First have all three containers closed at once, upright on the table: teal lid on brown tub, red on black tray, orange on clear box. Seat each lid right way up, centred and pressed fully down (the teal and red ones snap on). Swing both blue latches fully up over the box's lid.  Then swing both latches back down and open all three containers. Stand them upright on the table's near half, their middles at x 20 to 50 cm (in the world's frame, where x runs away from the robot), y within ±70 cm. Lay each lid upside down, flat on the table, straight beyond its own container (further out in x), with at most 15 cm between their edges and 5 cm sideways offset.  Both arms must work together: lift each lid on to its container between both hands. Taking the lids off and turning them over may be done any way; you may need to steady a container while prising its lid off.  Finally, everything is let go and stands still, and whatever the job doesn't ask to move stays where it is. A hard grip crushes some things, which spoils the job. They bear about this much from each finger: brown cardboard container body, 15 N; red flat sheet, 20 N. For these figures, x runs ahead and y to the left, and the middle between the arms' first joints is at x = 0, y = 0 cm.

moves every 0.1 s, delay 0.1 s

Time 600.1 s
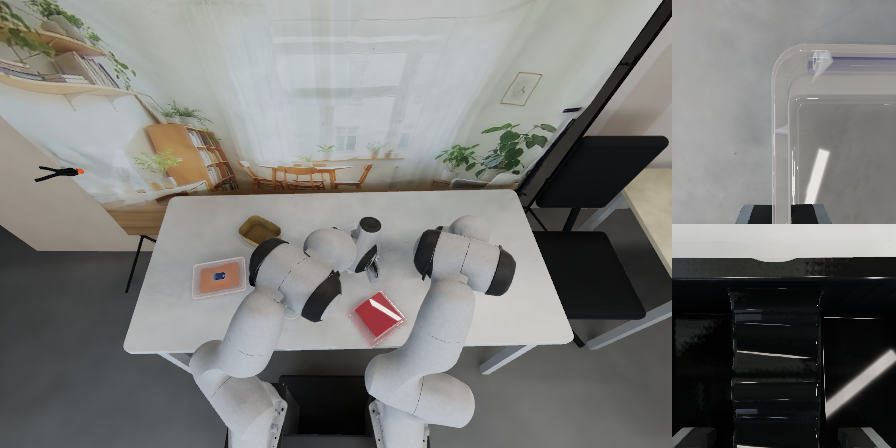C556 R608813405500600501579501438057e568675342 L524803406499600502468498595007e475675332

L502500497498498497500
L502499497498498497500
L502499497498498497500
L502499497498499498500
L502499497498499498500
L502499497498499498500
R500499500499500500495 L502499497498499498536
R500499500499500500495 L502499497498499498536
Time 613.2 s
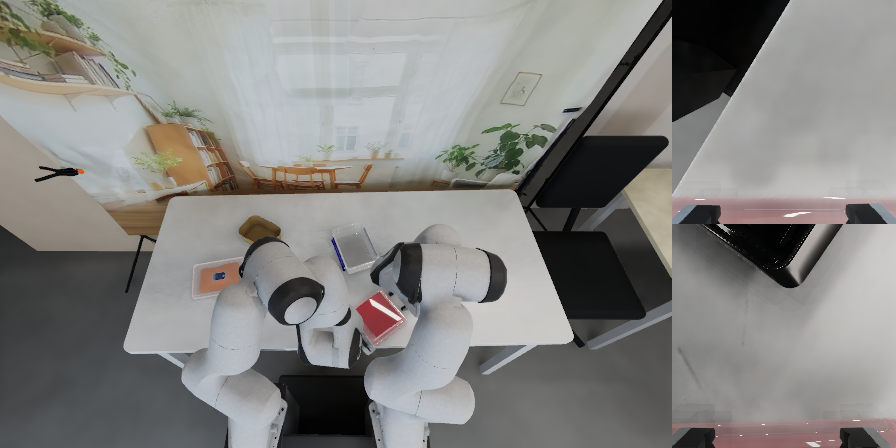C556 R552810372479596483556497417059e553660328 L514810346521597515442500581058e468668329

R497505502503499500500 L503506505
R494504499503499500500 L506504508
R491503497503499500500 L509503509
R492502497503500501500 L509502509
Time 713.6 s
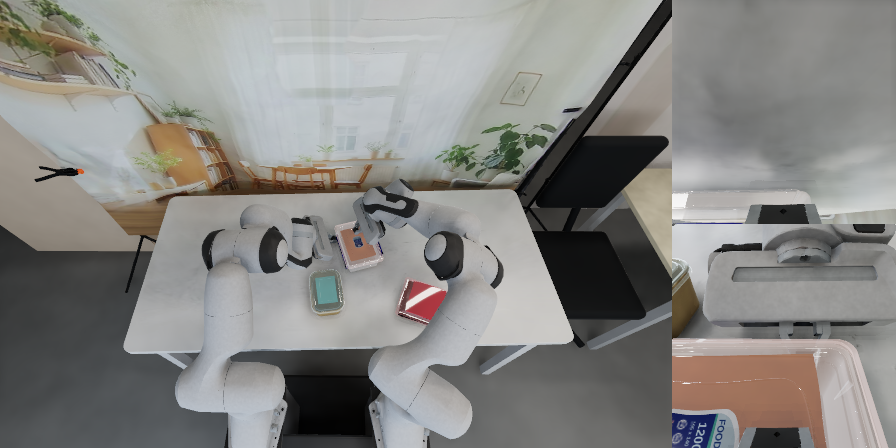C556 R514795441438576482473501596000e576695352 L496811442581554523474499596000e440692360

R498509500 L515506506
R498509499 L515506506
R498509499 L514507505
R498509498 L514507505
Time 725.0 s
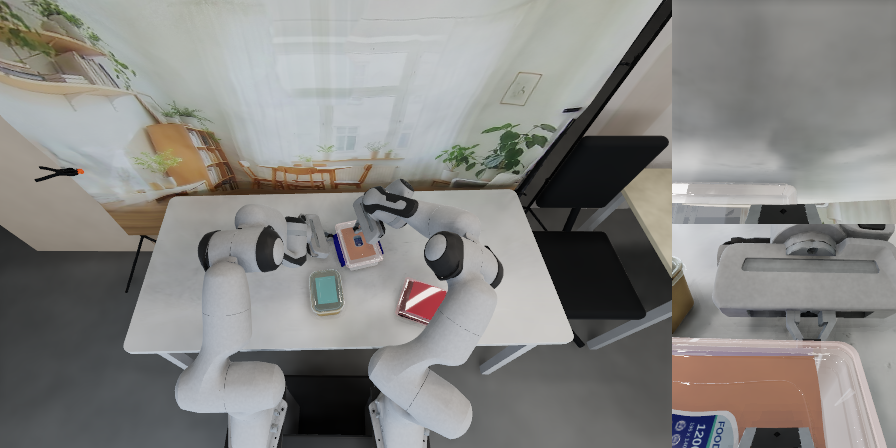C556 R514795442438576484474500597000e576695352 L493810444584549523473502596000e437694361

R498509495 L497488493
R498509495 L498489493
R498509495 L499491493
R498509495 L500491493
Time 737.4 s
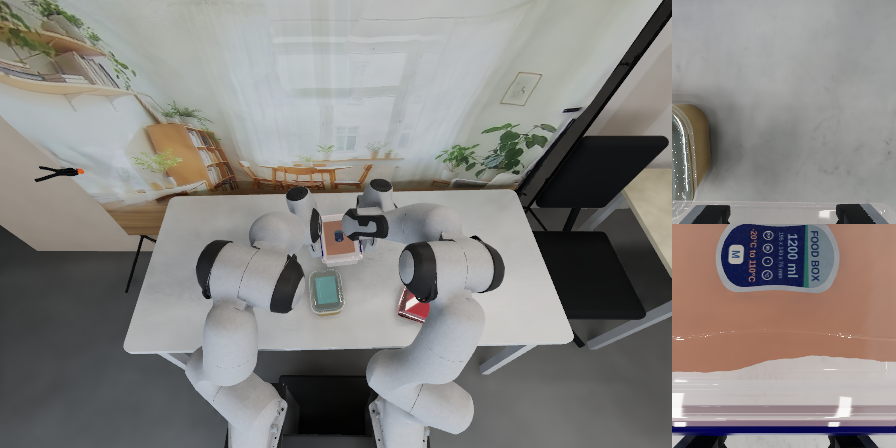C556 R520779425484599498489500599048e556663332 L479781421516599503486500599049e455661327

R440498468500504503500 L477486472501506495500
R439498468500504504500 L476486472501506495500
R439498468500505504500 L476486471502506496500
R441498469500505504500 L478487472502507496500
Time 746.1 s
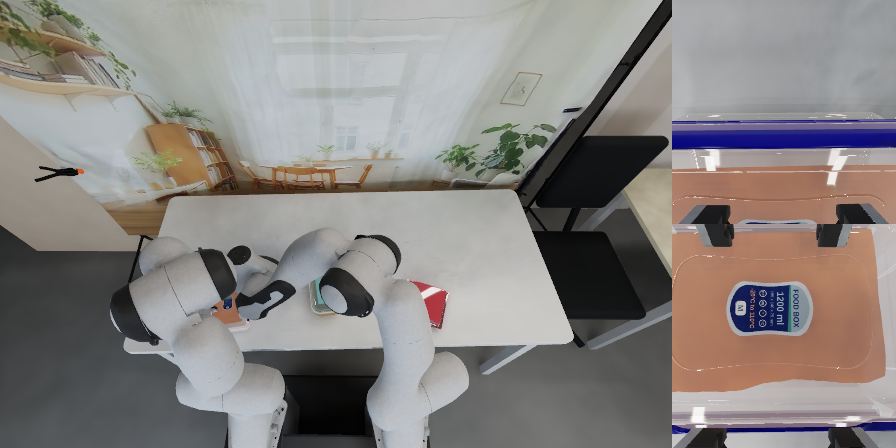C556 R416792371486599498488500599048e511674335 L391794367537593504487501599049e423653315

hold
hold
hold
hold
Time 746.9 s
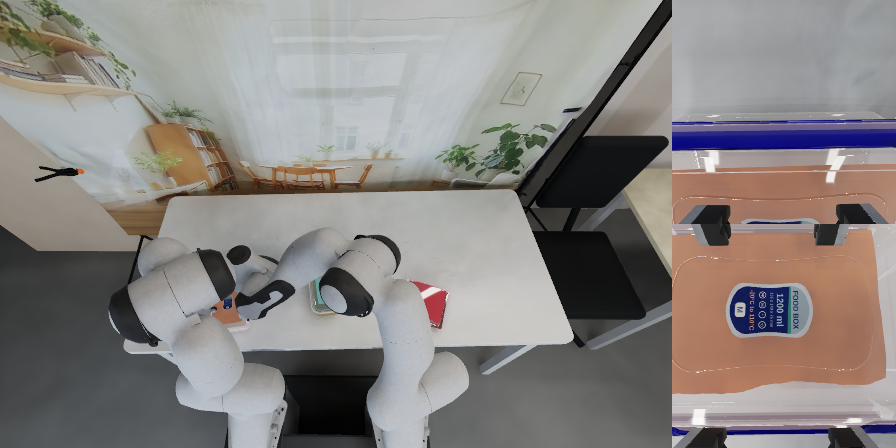C556 R416792371485599498488501599048e511674335 L391793367538592505487500599049e423653315

hold
R502503501501500498500 L500503500
R504506501501500496500 L499506500
R505509502501500496500 L499509500
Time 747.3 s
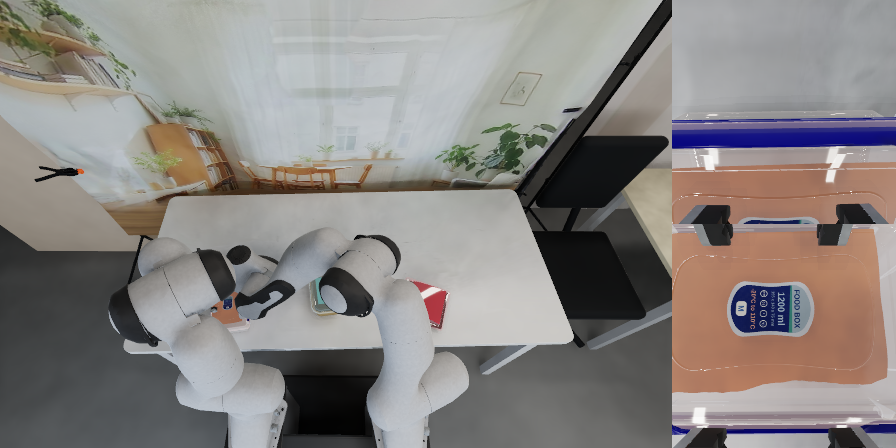C556 R417792371486599497487501599048e511674335 L391793367538592506487499599049e423653315

R506512503501500497500 L498511500
R505513503 L497514499
R504514504 L496517499
R506517504 L495519500
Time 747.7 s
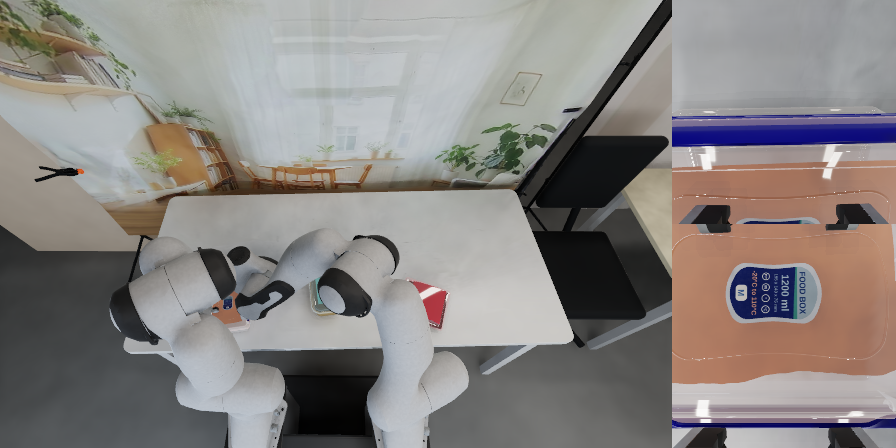C556 R418795371489599496487502599048e510675336 L392794367540591507486498599049e423653316

R507520504 L494520500498500502500
R509520505 L493517502498500503500
R511521505 L493515502497500503500
R514522504 L493515501497501503500
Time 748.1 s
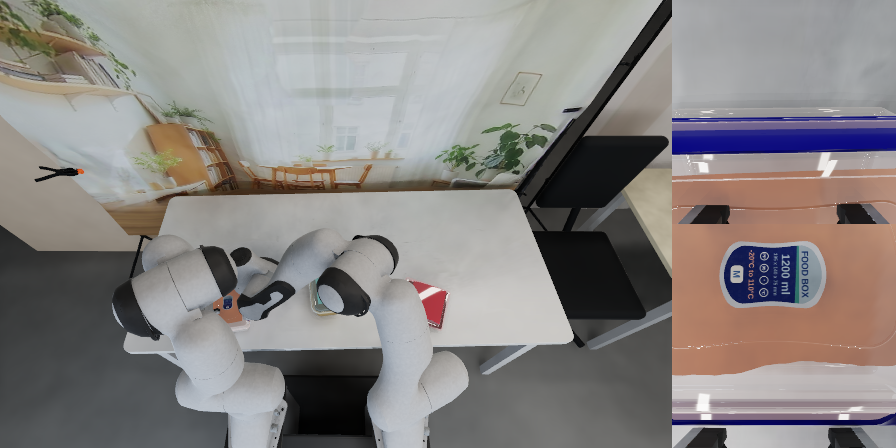C556 R419797371490599496487502599048e510676336 L392796367541591509485497599049e423654318

R517522503 L493515500496502503500
R519523503 L494515500496502503500
R519523502 L494515499496502503500
R513517500 L494515499496502503500
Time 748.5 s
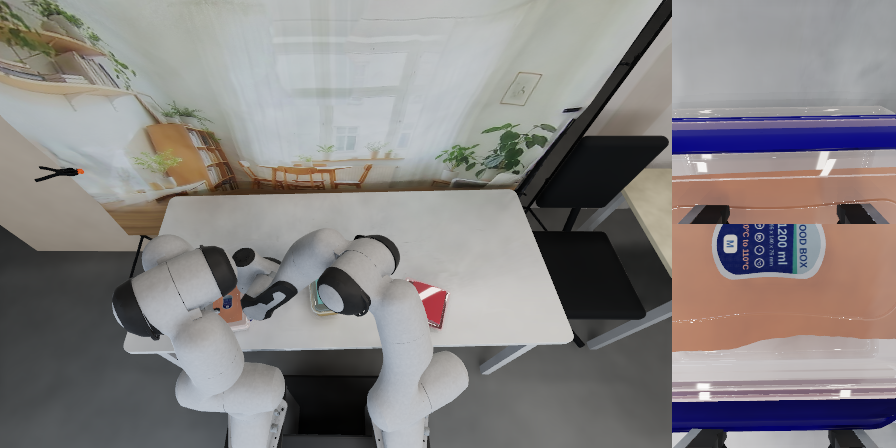C556 R423799372491600497487501599048e510676336 L392796367541591509485497599049e423654318

R505508499 L494515499496502503500
R500502500502499503500 L494515499496502503500
R498501500502499503500 L494515499496502503500
R497488500502499503500 L494508499496502503500
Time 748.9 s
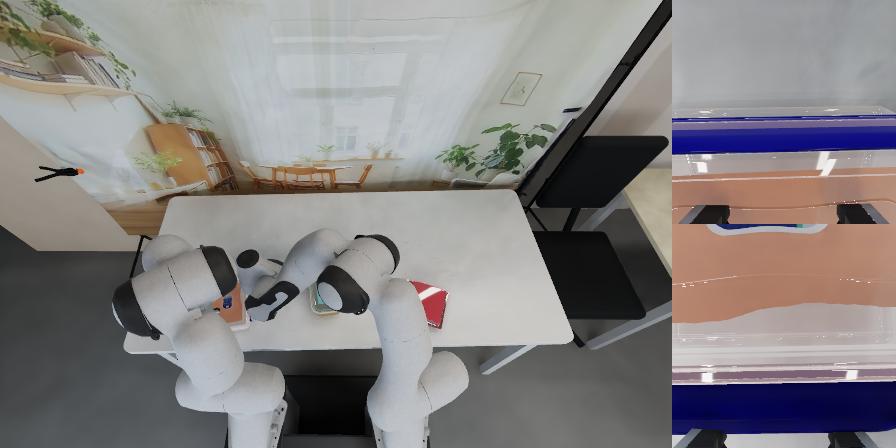C556 R425802372492600496487502599048e510677337 L392796367541591509485497599049e423654318

R496475499502500503500 L494501499496502503500
R492465499501500508500 L492493499496502503500
R489459498500500514500 L490485498496501503500
R485469497499500517500 L487485498496500508500
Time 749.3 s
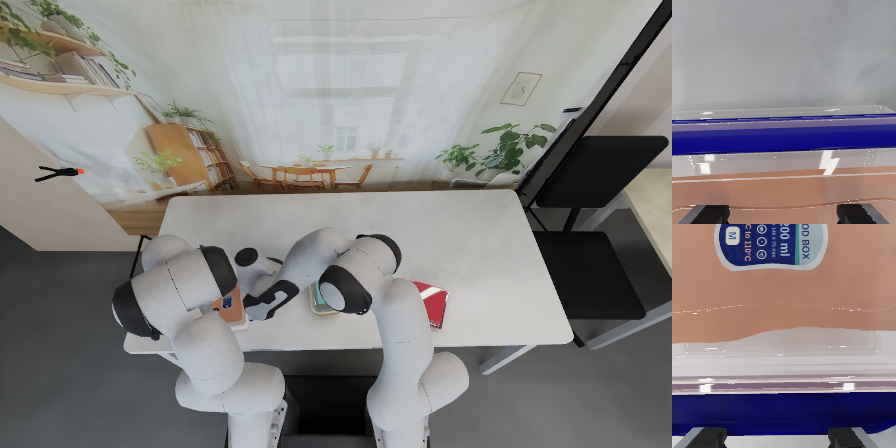C556 R422797372487599497487502599048e512676337 L391796367540591508487498599049e423654317

R485482496499500518500 L486487499496499512500
R485493494499501516500 L488492499496499514500
R486499493499501513500 L491496498496498514500
R487504494499500509500 L493499498497498514500
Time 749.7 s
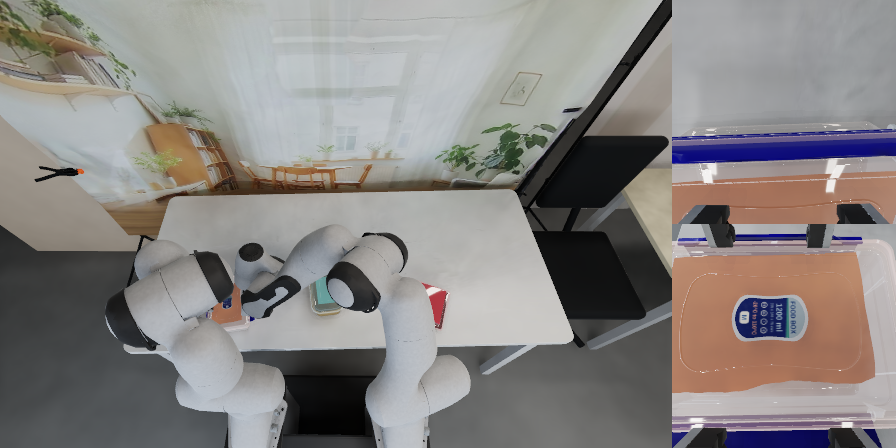C556 R416790372472596496487500599048e515674338 L387792367532595505487499599049e423652313

R489505495499500506500 L493500498497499514500
R490505497499500505500 L493500498497499513500
R489505498500500504500 L493499499497499512500
R488505499500500503500 L493499500498498511500
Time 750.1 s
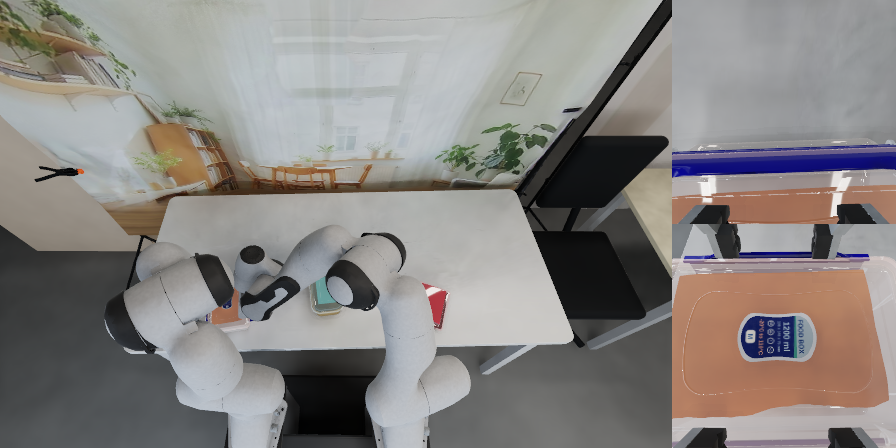C556 R413791371468595495487501599048e514676339 L386792366522598503488499599049e423652311

R488505499 L493499500498498511500
R490504500 L494500500499498508500
R493503501 L495501500499499506500
R496503502 L496501501500499505500
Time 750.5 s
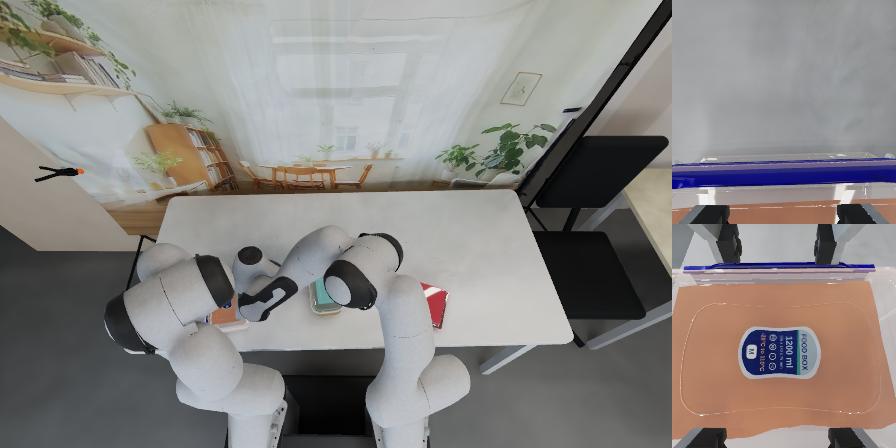C556 R410792370467594494486501599048e513677340 L384792366515599502487500599049e423651311

R498502502 L497501501500499504500
R499502502 L497501501499499504500
R499502501 L497501501499499504500
R498502501 L497500502499499504500
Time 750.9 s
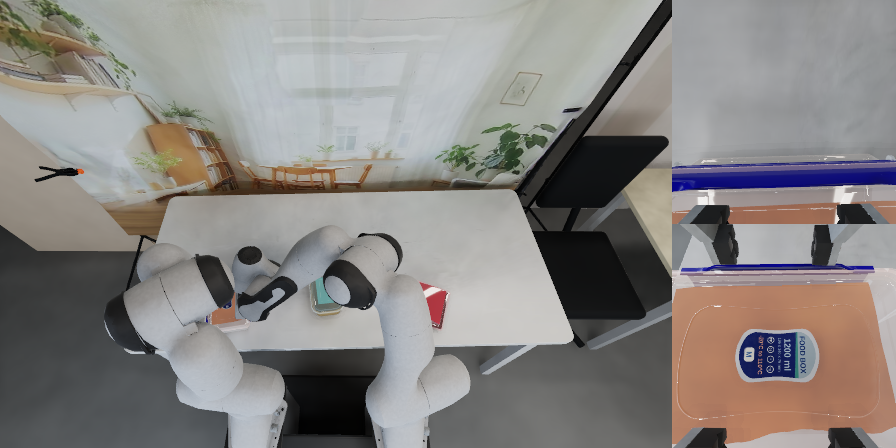C556 R410792370467594494486501599048e513678340 L384792366515599502487500599049e423651311

R498502501 L497500502499499504500
R498501501 L497500501499499504500
R499501501 L497500501499499504500
L497500502499499504500
L497500502500499504500
L497500502500499504500
L498501502499499504500
L498501501499499504500
L498501501499499504500
L498501501499499504500
L497500502499499504500
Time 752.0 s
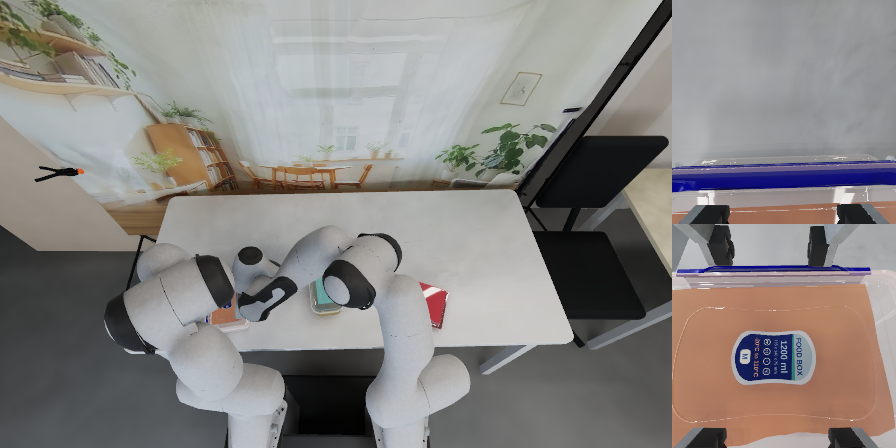C556 R410792371466594495487501599048e513678340 L384793366515599502487500599049e423651311

L497500502499499504500
L498500502500499503500
L498501501
L498501501
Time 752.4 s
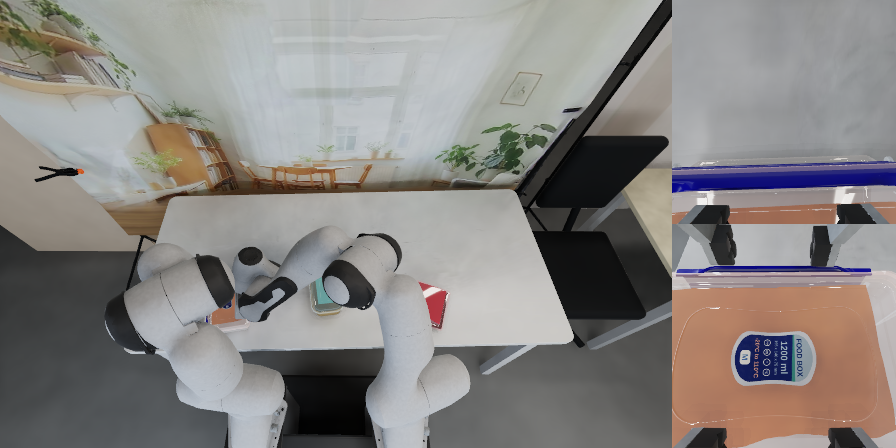C556 R409793371466594495486500599048e513678340 L384792366513599502487499599049e424651311

L498501501
L498501501
L498500501
hold
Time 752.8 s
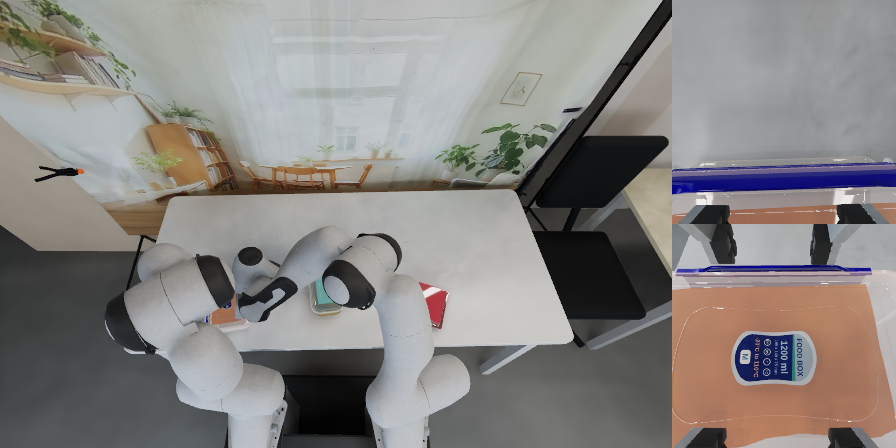C556 R409793370466594495487500599048e513678340 L384792366513599503487499599049e424651311

hold
hold
hold
R497503502500500502500 L496502501
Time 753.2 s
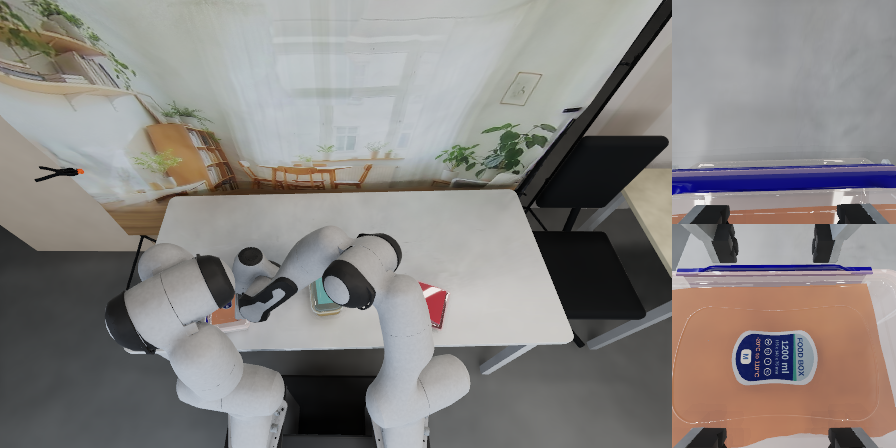C556 R409793370466594495487500599048e513678340 L383792366512599503486499599049e424651311

R494507503499499504500 L493504502499498501500
R493510503499499504500 L494507502
R494513502499498503500 L494509502
R495513503 L493512502
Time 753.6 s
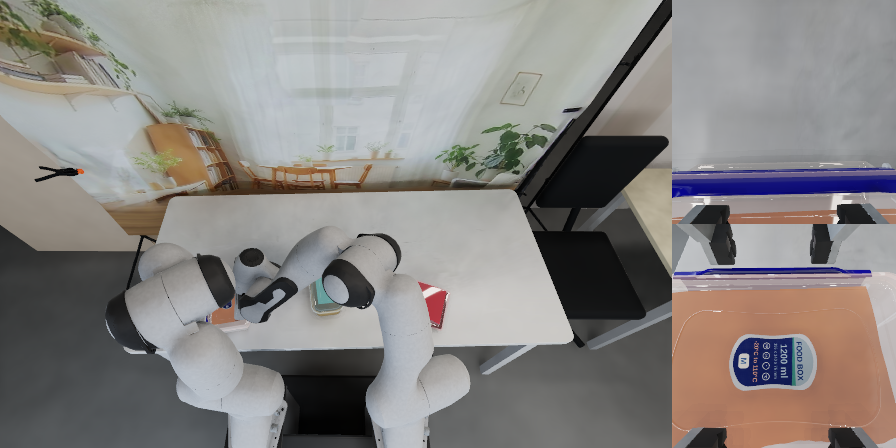C556 R409794370464593495487500599048e512679341 L383793366511599503485499599049e424652311

R495512504 L492514503
R498514505 L492515504
R501517506 L492515504
R505520505 L492515504
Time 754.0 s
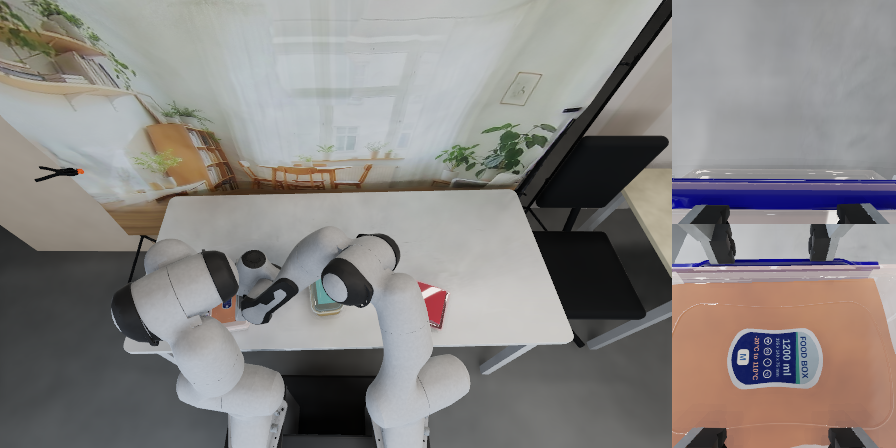C556 R409796370463593495487500599048e512681342 L382795365511599503483499598049e424653315

R508524505 L493516504
R508524505 L494515504
R508524504 L493516503
R508524504 L491517502498503500500
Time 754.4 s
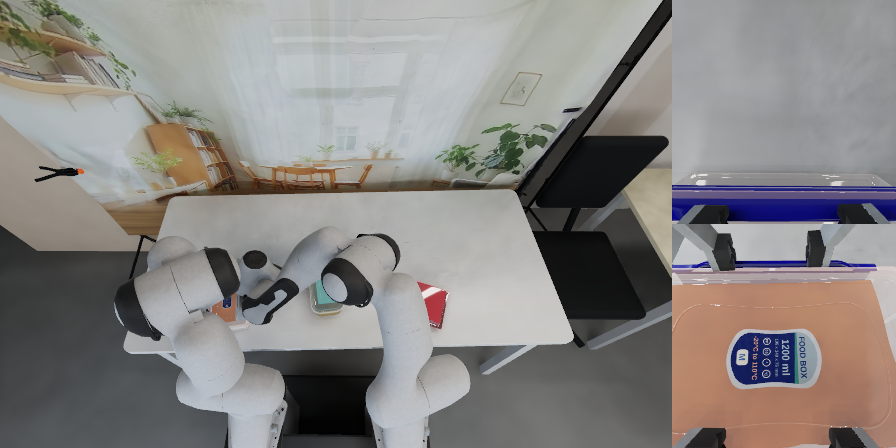C556 R409796371461592496487499599048e512681342 L382796366512599504482498598050e425653317

R508524504 L488518502498503501500
R508524504 L485519501497503501500
R509524504499498498500 L482520500497504501500
R509524504499498498500 L480520500496504501500
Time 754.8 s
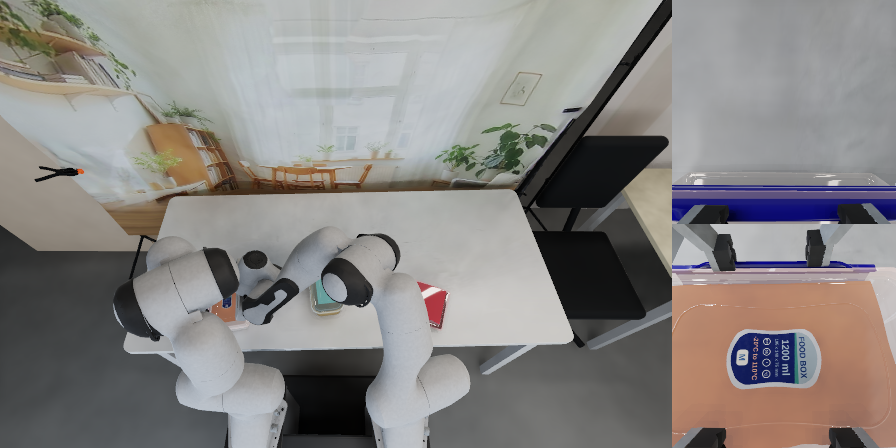C556 R408796371461592496488499599048e512681342 L382796366513599506482497598050e424653317

R509524503499498498500 L478520499496504502500
R506511503499498498500 L478522499496504502500
R502498502499498497500 L478523498496503502500
R503491502498498497500 L478513498496503502500
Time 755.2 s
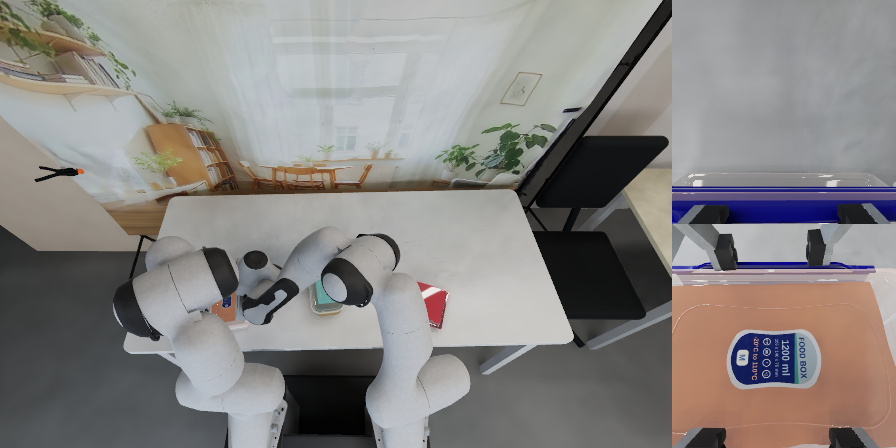C556 R408796371460592496488499599048e512681342 L381796366513599506482496598050e424654317

R503484502498498497500 L477502497495504502500
R515486503499498491500 L481498497496504499500
R522488505500498488500 L488494499497502496500
R525488504501498486500 L497492503499501493500
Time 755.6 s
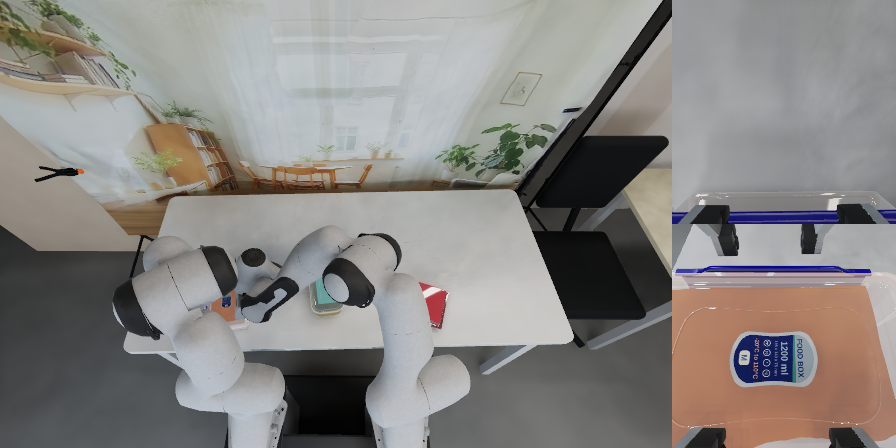C556 R409794371464593496487499599048e513679341 L376796365511599504484498599049e423654318

R523489503501499487500 L502492505499501493500
R521492502501499490500 L504493505500501494500
R517495500500500494500 L505494505500501495500
R516498499500500496500 L505495504500500496500
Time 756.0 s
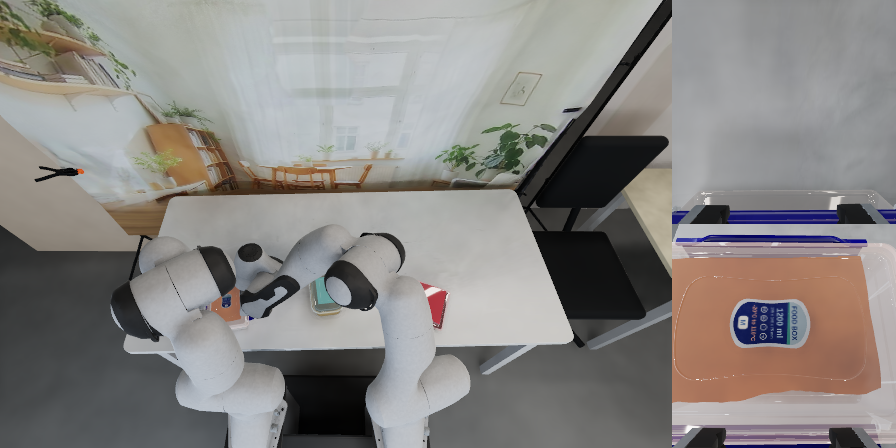C556 R414792373473596496486500599048e514676339 L376795365515599503485499599049e423654317

R515499499500500497500 L505496504500500496500
R515499500 L506496504500500496500
R515498500 L506496504500501496500
R512497501 L506496503500501497500
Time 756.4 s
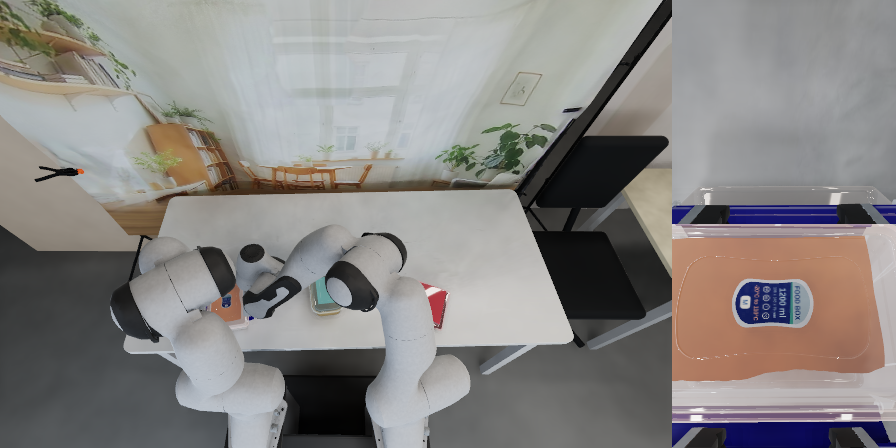C556 R417793373475597497486500599048e515675338 L377795365515599503484499599049e423654317

R509496500 L505496503500500497500
R507495500 L504496503500500497500
R505495500 L504496502500500497500
R505495500 L503496502500500497500
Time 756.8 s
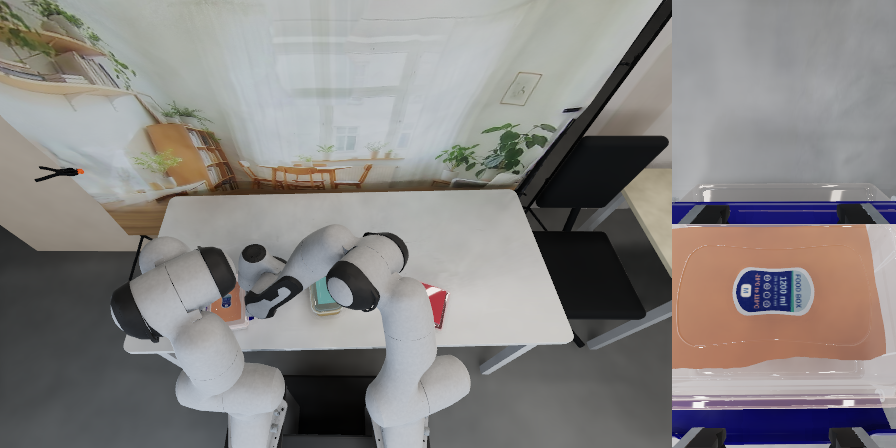C556 R419793373475597497486500599048e515674338 L377795366515599503485500599049e423654317

R505496500 L503496502500501497500
R505496500 L503496502501501497500
R505496500 L503496502501501497500
R504496501 L503497502501500497500
R504495501 L503497502500500497500
R504496501 L503497502500500497500
R503496500 L503497501500500497500
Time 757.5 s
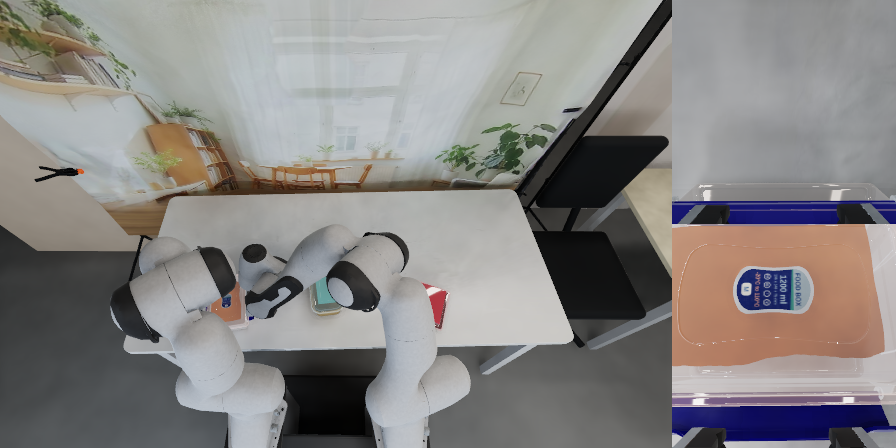C556 R419793373475597497486500599048e515674338 L377795366515599503485500599049e423654317

R503497500 L503497501500501497500
R503497499 L503497502500501497500
R503497499 L503497501500501497500
R503497500 L503497502500501497500
R502497500 L503497502500501497500
R502497500 L503497502500501497500
R502497500 L503497502500501497500
R502497500 L503497502500501497500
R502497500 L503497502
R502497500 L501497502
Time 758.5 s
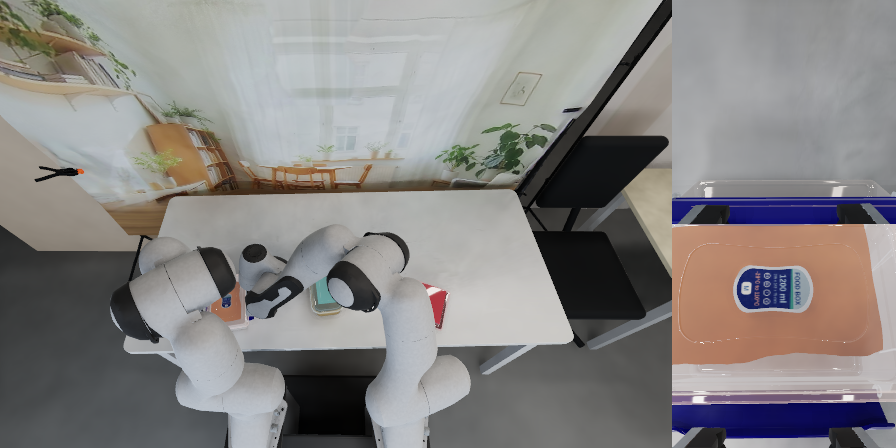C556 R420793373475597497486500599048e516674337 L378794366517599502485500599049e423653316

R502498499 L500498501
R501499499
hold
hold
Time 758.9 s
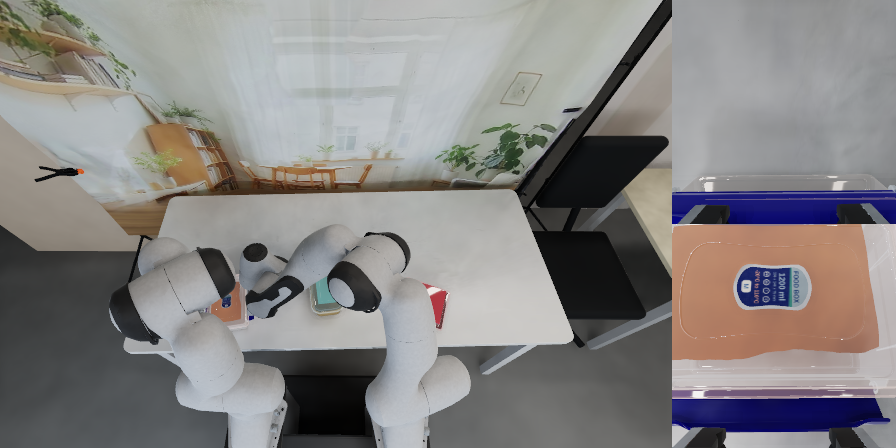C556 R420792373475597497486499599048e516673337 L378794366517598503485500599049e423653316

hold
R486499498498500504500 L498499502500500503500
R472497498498500508500 L498499505499500507500
R463501497497500511500 L499500505499499507500
R460507498497500512500 L501501504500499506500
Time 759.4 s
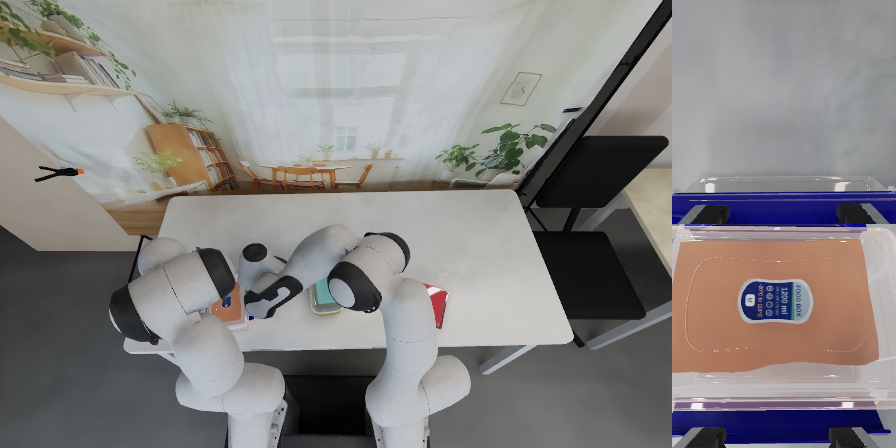C556 R417790372472596497486499599048e516674337 L378794366516599502486501599049e423653316

R465512499497500510500 L502502502501499504500
R474518501497500507500 L501504500501499504500
R480520502498500504500 L501505499501499503500
R484519502498500503500 L502506499501499503500
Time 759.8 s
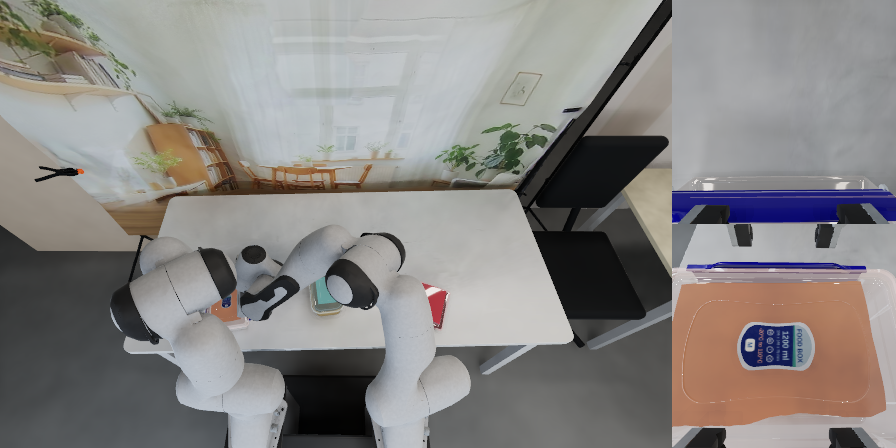C556 R411791371464593495486500599048e514677340 L378793368514599502486500599049e423653316

R486518503 L502506499501499503500
R488517503 L502507499501499503500
R490517504 L502507499501499503500
R492517504 L502507500501499503500
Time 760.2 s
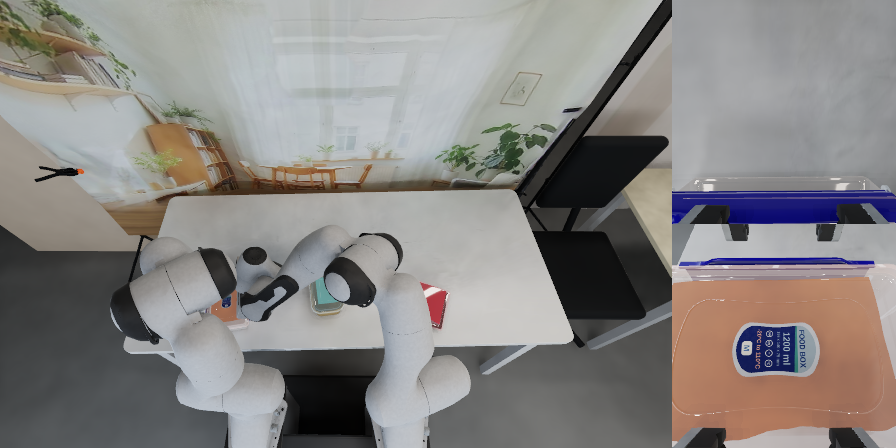C556 R410794371463593494486501599048e513680342 L378794367514599502486501599049e423653316

R493517504 L502507500
R493516503 L501507500
R495518503 L501507500
R496521503 L501507500
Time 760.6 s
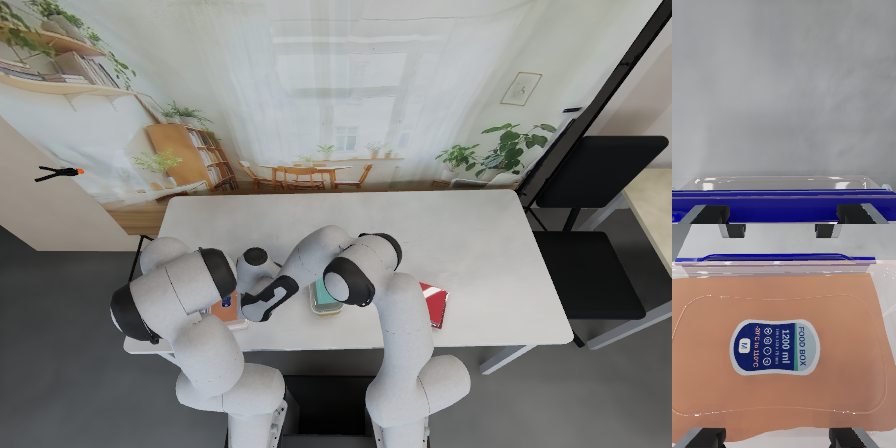C556 R410795372463593494486501599048e513680342 L378794367514599502485500599049e423653316

R497522503 L501507500
R497521503 L501507500
R497521502 L501507499
R497521502 L500505499
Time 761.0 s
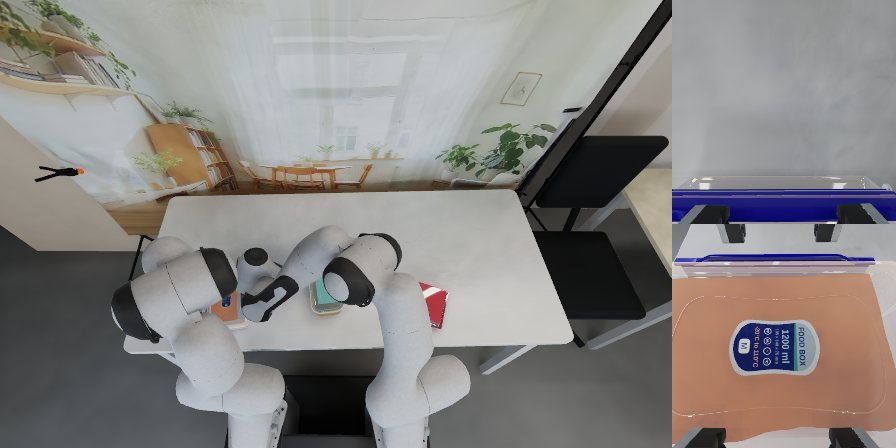C556 R410795372462592495486500599048e513680342 L379794368512599503484499599049e424653316

R497521502 L499503499
R497521502 L498501500
R497521502
R497521502
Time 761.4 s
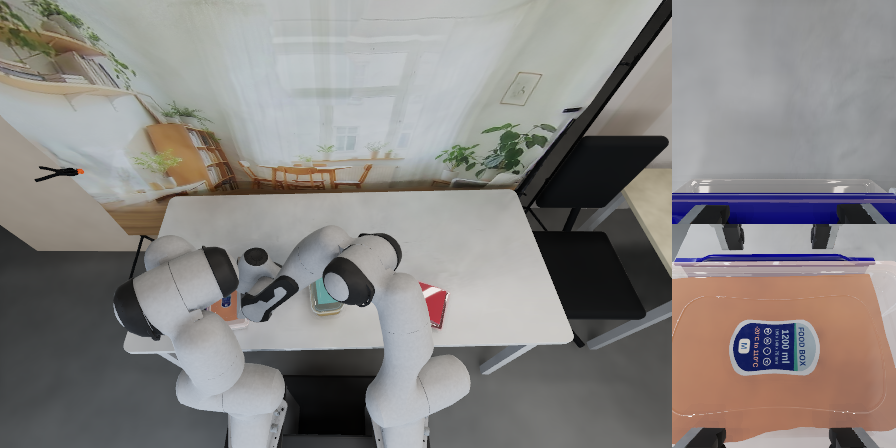C556 R410795372462592495486500599048e513680342 L379795367511599502484500599049e424654317

R497521502
R498523503 L498504501
R498524505 L498507502
R498525505 L498511501
R499526504 L497512502
R499526504 L496512502
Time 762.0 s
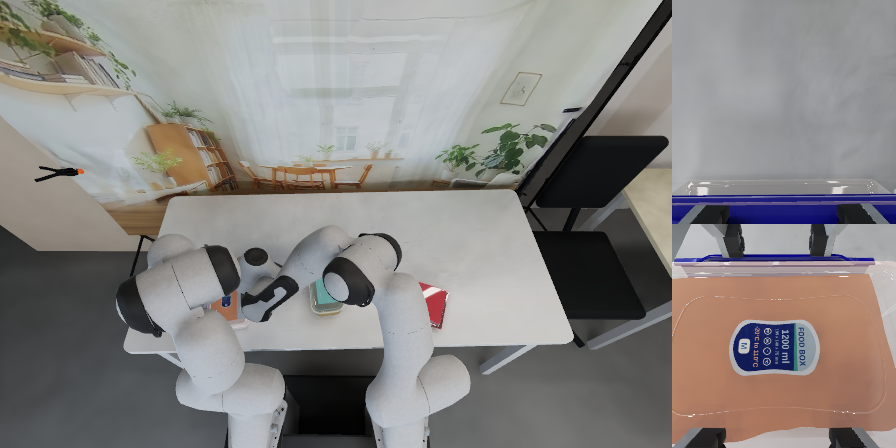C556 R410795372462592495486500599048e513680342 L379797367511599503484499599050e424654319

R499526504 L497513502
R499526504 L498515502
R499526503 L499517502497501500500
R499526503 L500517502496501500500
